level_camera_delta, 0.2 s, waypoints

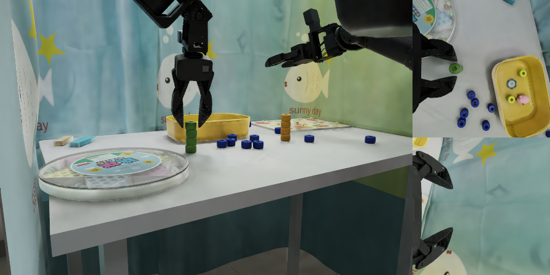R 247 -25 1254, -61 29 73, 77 1 64, 92. L -38 119 794, -5 97 25, 98 1 19, 36. Camera 194, 0 19 98, 100 0 0

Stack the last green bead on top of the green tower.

L503469483500500500501
